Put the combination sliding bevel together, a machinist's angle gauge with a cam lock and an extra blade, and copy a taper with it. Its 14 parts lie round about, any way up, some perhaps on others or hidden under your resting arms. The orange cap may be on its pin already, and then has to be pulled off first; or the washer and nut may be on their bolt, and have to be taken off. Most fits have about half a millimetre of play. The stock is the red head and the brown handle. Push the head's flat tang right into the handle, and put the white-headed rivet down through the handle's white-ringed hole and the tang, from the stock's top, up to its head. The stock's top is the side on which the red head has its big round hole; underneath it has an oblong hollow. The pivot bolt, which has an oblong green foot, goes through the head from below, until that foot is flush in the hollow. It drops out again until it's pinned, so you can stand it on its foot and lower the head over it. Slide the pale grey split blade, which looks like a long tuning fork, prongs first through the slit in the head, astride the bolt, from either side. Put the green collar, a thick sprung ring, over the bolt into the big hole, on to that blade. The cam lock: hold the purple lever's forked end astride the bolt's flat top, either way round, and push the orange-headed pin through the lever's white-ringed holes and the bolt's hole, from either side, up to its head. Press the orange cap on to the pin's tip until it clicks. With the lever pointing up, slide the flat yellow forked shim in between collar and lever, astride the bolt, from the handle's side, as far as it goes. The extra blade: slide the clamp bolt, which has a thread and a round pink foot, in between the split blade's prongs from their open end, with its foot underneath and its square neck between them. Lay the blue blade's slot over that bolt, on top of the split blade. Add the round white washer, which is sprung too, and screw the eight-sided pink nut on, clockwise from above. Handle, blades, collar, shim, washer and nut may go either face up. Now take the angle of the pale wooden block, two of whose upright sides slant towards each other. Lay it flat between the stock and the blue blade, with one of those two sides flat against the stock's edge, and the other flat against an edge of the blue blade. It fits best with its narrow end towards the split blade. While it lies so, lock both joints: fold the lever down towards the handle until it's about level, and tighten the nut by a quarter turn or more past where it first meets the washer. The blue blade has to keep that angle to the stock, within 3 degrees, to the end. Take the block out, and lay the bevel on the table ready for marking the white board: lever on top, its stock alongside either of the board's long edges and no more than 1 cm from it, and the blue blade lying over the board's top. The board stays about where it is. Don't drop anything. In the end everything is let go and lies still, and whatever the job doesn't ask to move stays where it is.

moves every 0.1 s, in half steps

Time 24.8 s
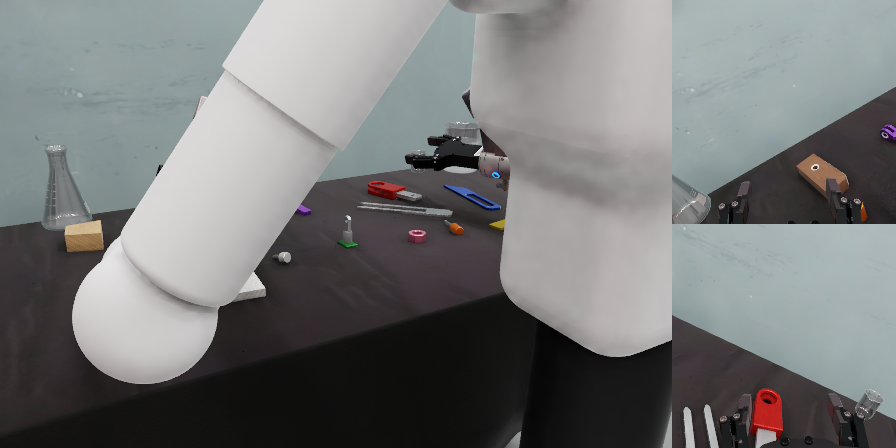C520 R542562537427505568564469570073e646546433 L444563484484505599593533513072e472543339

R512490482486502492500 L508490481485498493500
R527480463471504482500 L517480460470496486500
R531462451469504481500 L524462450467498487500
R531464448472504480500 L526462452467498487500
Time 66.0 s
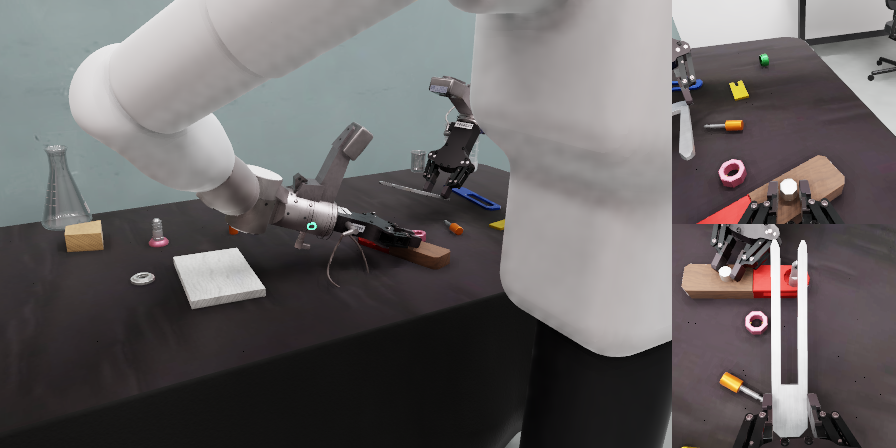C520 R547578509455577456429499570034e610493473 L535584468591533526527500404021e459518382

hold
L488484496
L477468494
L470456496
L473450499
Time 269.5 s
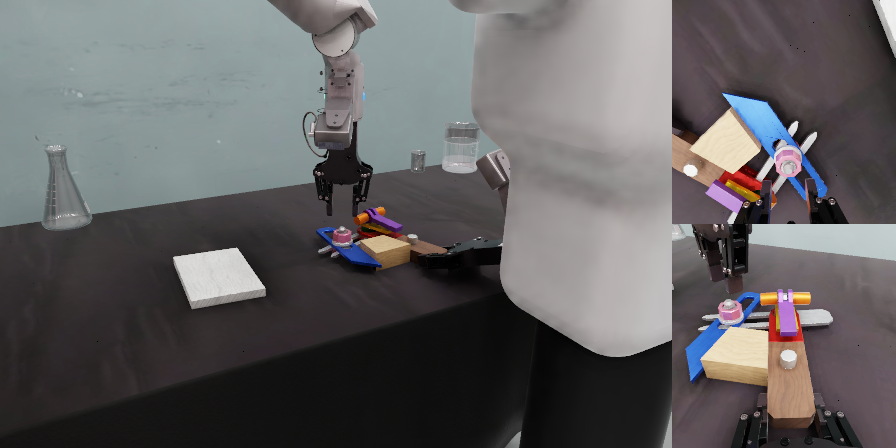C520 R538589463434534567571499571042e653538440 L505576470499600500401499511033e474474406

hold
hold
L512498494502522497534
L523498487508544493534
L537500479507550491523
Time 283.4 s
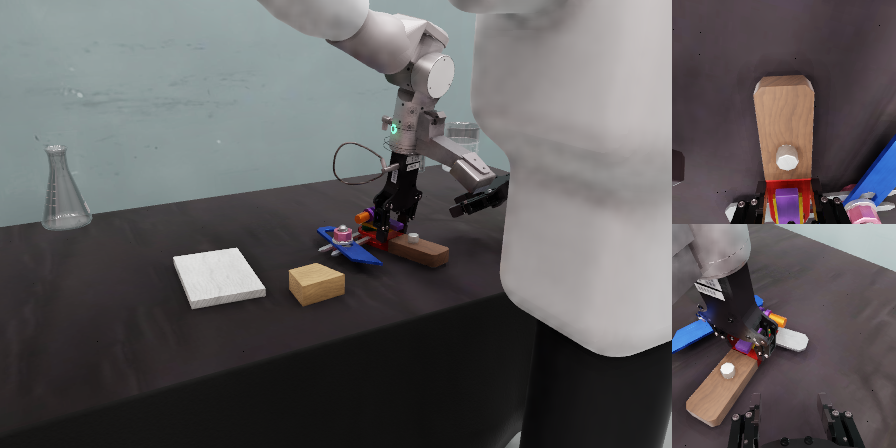C520 R550574480416547527530500595055e674502443 L525585475488599511428499430042e483483413

L499450507
L500478510
L499496504
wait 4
L471490498501506498490
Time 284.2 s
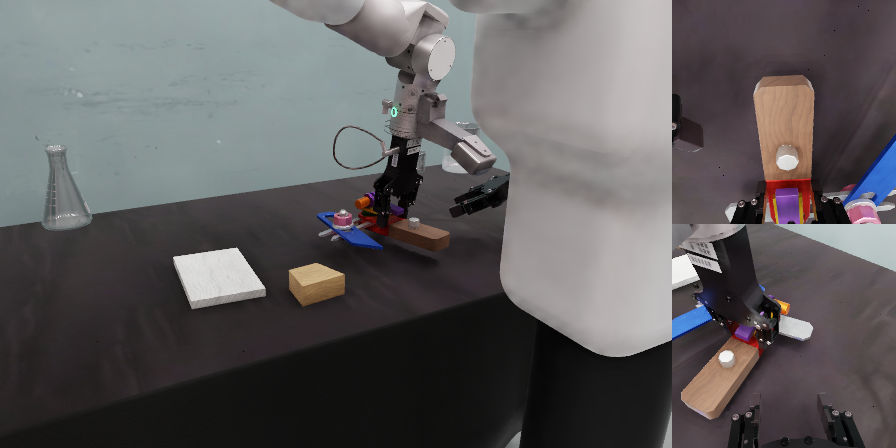C520 R550574480416547527530500595055e674502443 L525581476488599512427500431042e481480412

L442480492501514498490
L429478492500514500490
L432482492500512500490
L432488489500512500490
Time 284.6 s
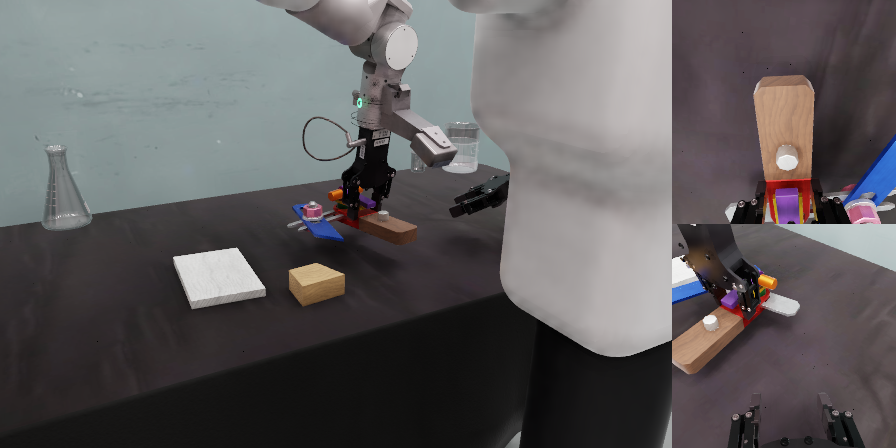C520 R550574480416547527530500595055e674502443 L512577474490599513421500439042e472476406

L432490489500510503490e468472472
L429492490502510501490e471474472
L426494490500510500490
L426496490499508502490
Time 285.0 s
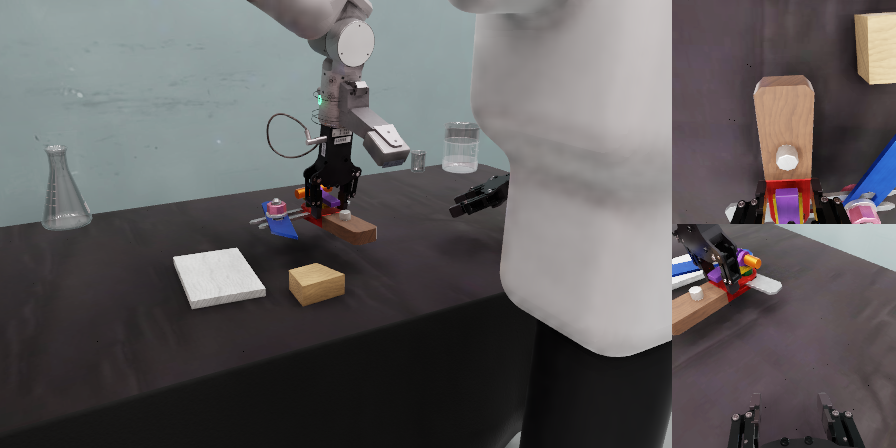C520 R550574480416547527530500595055e674502443 L500576472491599514416500445042e466472400

L429498492502510501490
L428500491502510501490
L430502488499508502490
L435504489500510500490
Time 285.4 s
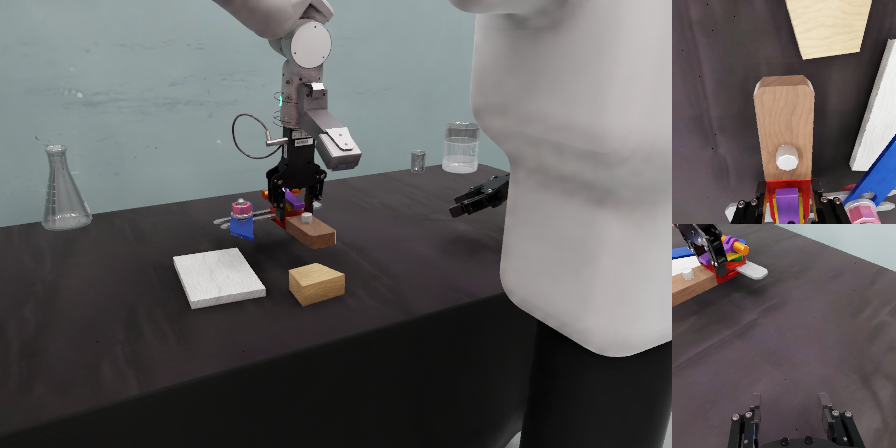C520 R550574480416547527530500595055e674502443 L485576470492599515412499453042e460472394

L439506493500510500490
L445506492500508500490
L455506495500506500490e482512481
L471504495
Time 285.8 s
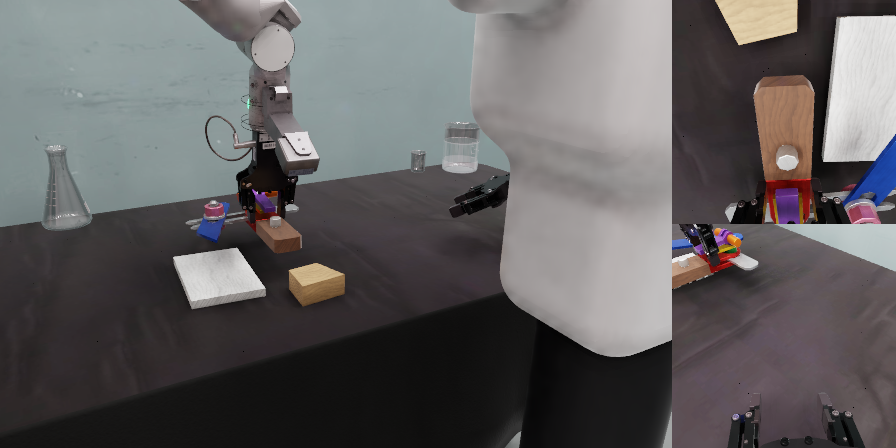C520 R550574480416547527530500595055e674502443 L475577469492599515409499459042e457473390

L486512499500502500490
L491518498
L491520495
L491516495498502499490
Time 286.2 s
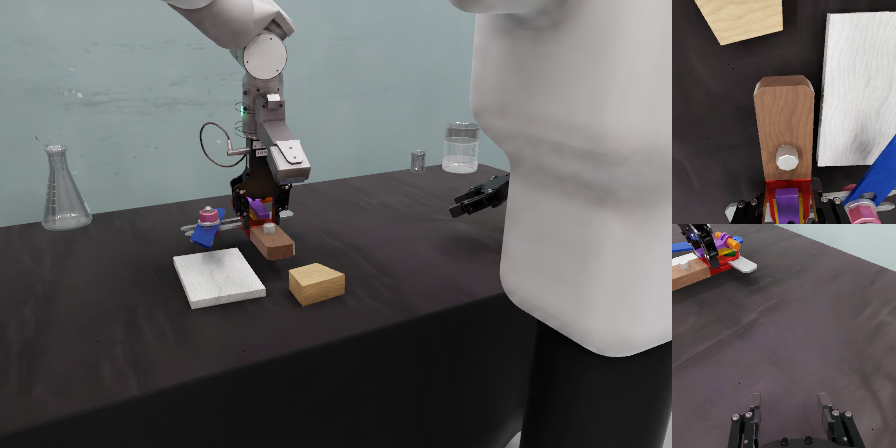C520 R550574480416547527530500595055e674502443 L473580468492599515408499460042e456475390

L490514497
L491516498
L491516498500502500490
L492512497
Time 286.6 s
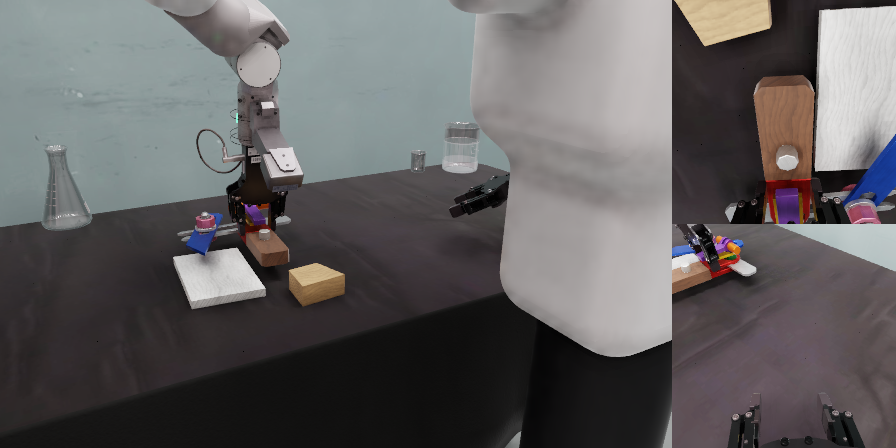C520 R550574480416547527530500595055e674502443 L471582468493599515408499462042e456476390

L495508496
L497504498
hold
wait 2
L498510499
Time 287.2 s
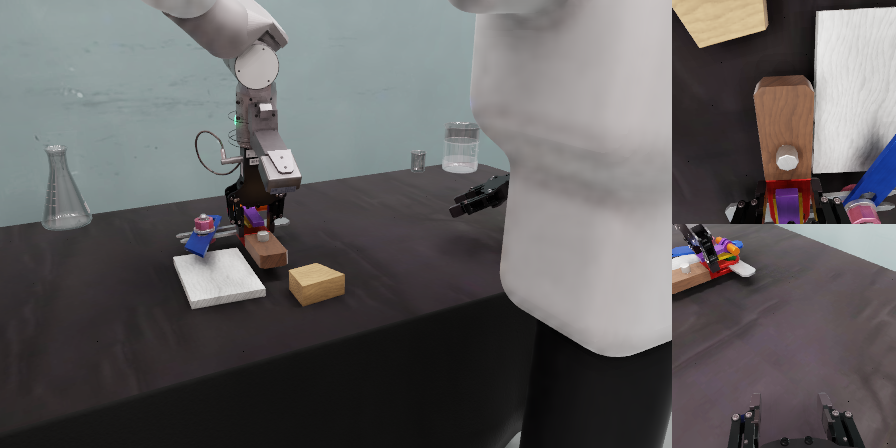C520 R550574480416547527530500595055e674502443 L471583468493599515408499462042e456476390

L497516498
L497512498
L498512499
L500514500
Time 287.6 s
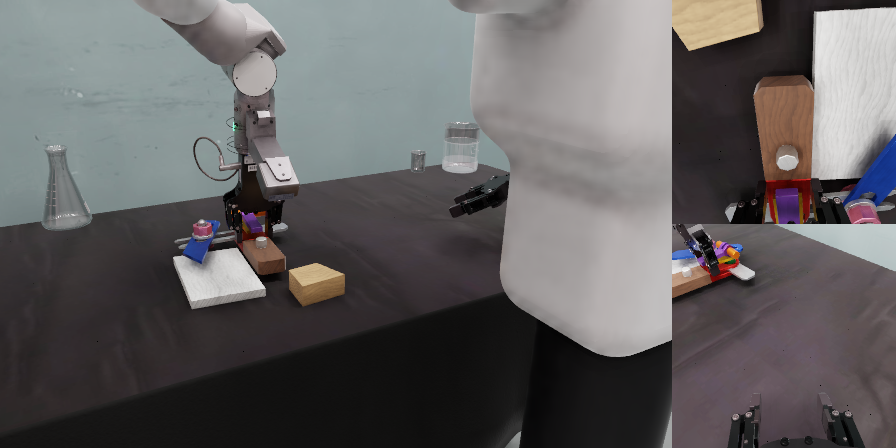C520 R550574480416547527530500595055e674502443 L470585468493599515408499462042e456478390

L500512500
L502512501
L502514501
L503512500
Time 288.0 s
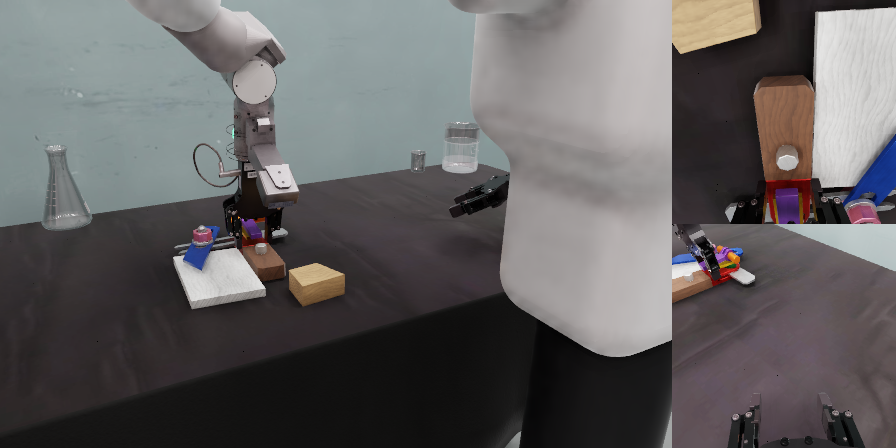C520 R550574480416547527530500595055e674502443 L470588468493599515408499462042e456479391

L503506500
hold
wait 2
L501502498500500500514
L501502498500500500514
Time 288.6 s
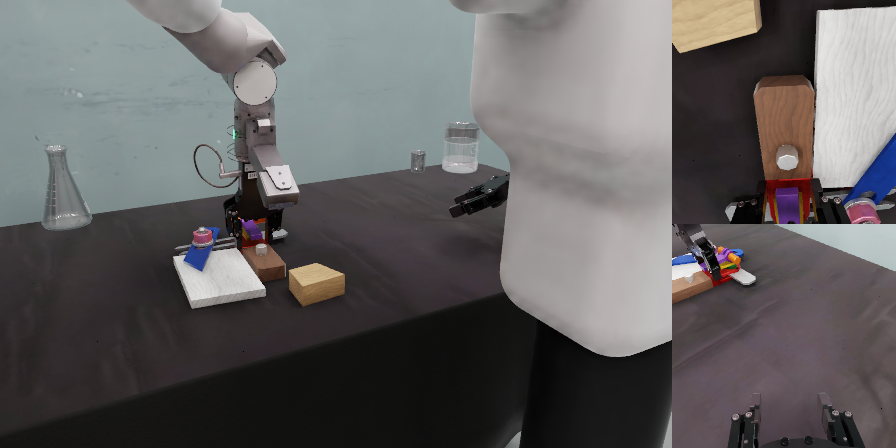C520 R550574480416547527530500595055e674502443 L470588468493598516408499461047e456479391

L501502498500500500511
hold
hold
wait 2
L501478496
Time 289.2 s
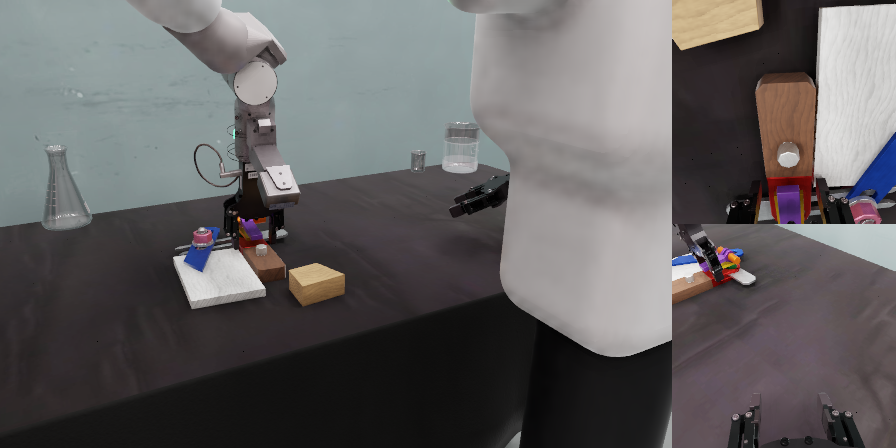C520 R550574480416547527530500595055e674502443 L470587468493599515408499461053e456478390

L502454494
L502438501
L501434506
L500434503
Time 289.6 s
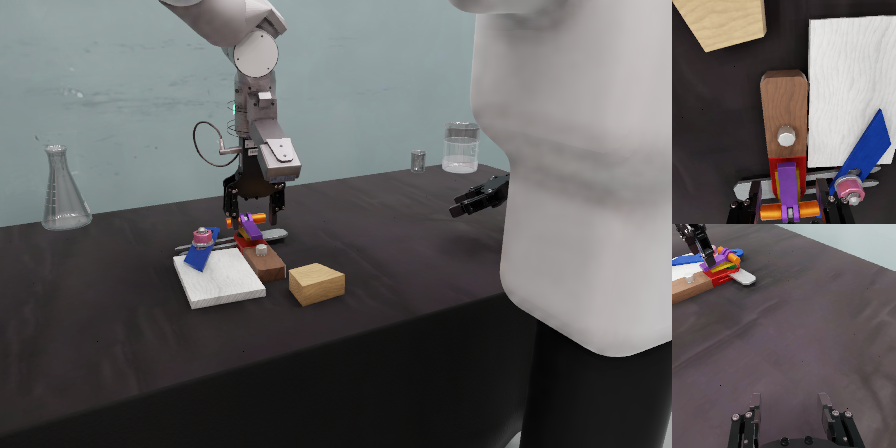C520 R550574480416547527530500595055e674502443 L470577466493599514408499462053e455473388

L500434503
L499458504
L501482506
L500496503
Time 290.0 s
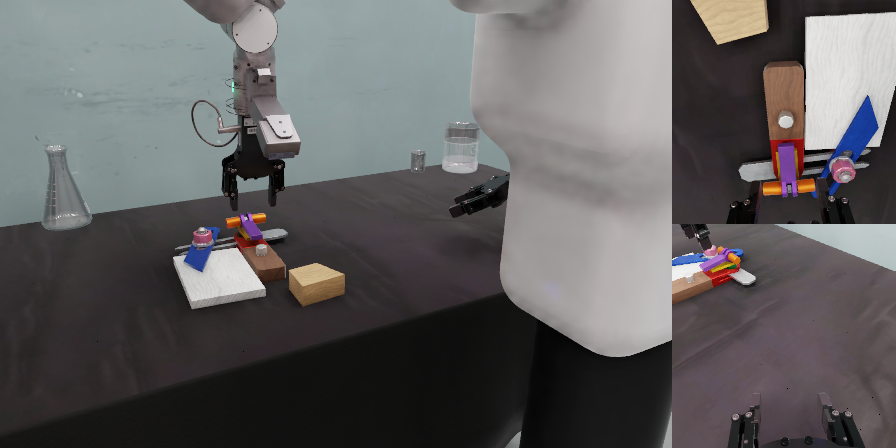C520 R550574480416547527530500595055e674502443 L471571466492599515408499462053e454470386

L500496503
L500496503
L500496503
L500496503
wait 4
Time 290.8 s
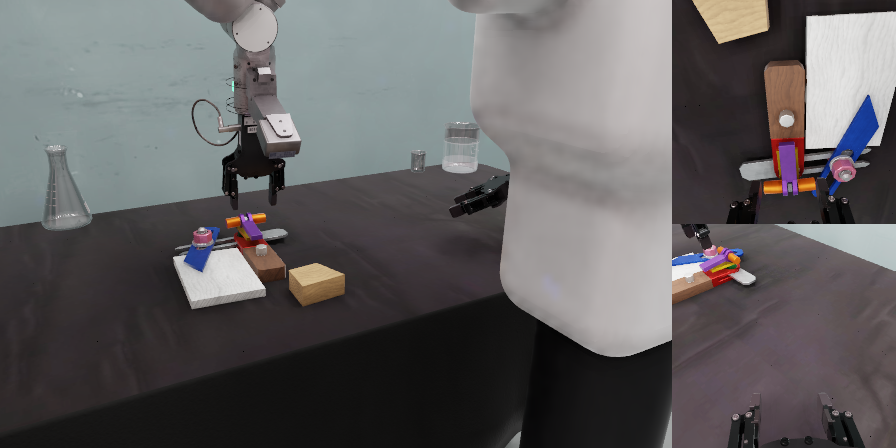C520 R550574480416547527530500595055e674502443 L471571466493599515408499462053e454470386

hold
hold
hold
hold
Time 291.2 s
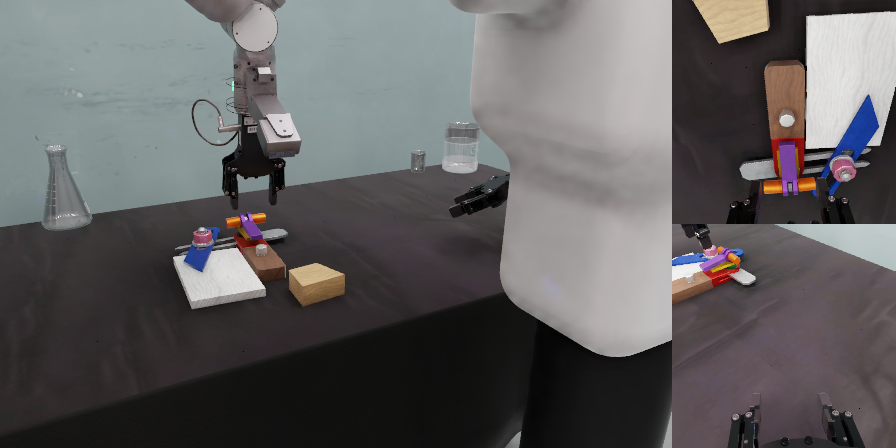C520 R550574480416547527530500595055e674502443 L471571466493599515408499462053e454470386

hold
hold
hold
hold
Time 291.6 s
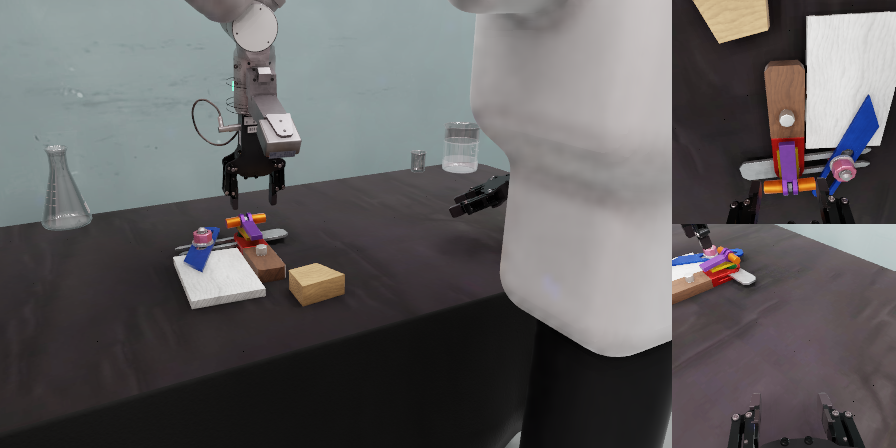C520 R550574480416547527530500595055e674502443 L471571466493599516408499462053e454470386

done
